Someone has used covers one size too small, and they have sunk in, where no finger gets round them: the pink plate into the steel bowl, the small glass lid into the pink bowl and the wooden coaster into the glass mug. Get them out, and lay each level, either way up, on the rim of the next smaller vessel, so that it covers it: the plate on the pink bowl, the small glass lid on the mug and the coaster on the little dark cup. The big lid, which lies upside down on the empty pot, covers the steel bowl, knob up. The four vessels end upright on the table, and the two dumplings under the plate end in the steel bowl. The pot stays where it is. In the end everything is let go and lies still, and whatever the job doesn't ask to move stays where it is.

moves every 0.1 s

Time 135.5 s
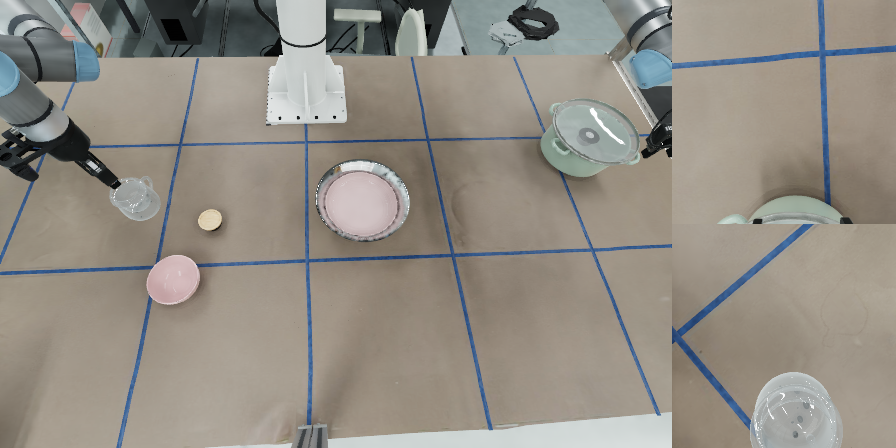C566 R370666350499600500420499560055 L696649363509599506400509501055

R500486500
R500487500
R500488500
R501489500
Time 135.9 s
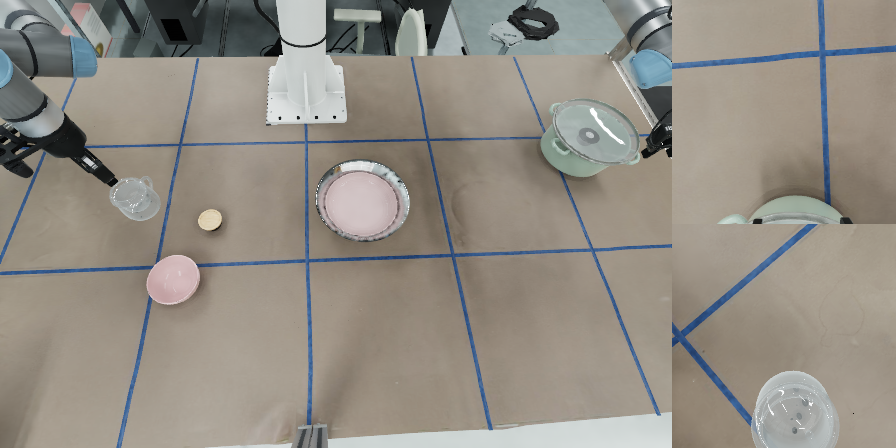C566 R370663350499600500420499560055 L696649363509599506400509501055

R501490500
R501491500
R500492500
R500492500
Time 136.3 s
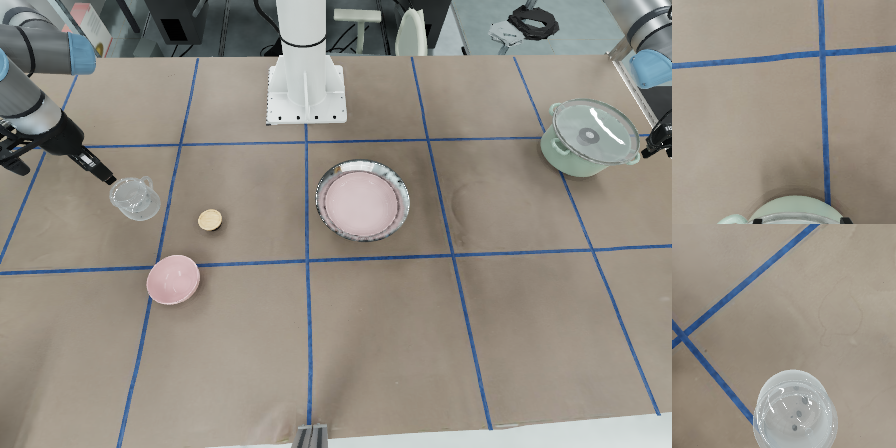C566 R370661350499600500420499560055 L696649363509599506400509501055

R500493500
R500493500
R500493500
R500494500
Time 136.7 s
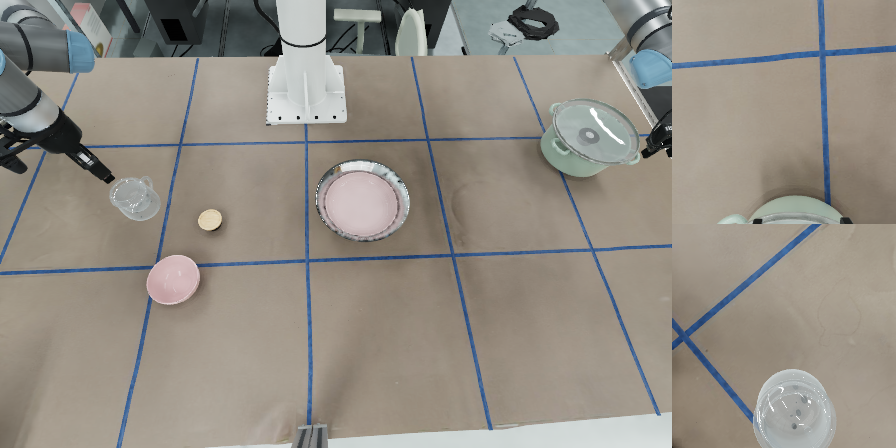C566 R370660350499600500420499560055 L696649363509599506400509501055

R500494500
R500494500
R501494500
R501494500
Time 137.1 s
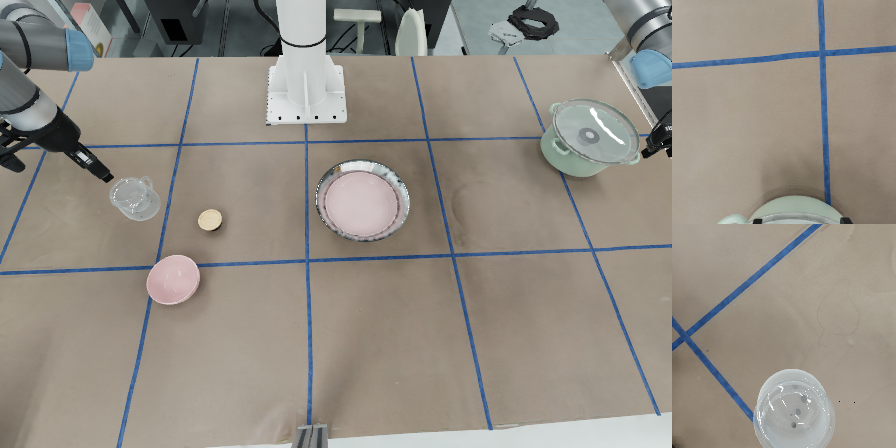C566 R370659350499600500420499560055 L696649363509599506400509501055

R501494500
R500494499
R500494499
R500495499
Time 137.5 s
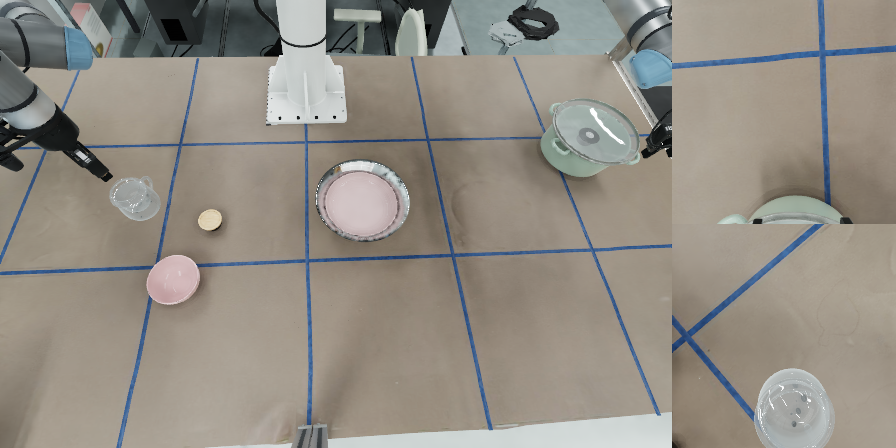C566 R370658350499600500420499560055 L696649363509599506400509501055

R500496500
R500497500
R500498500
hold
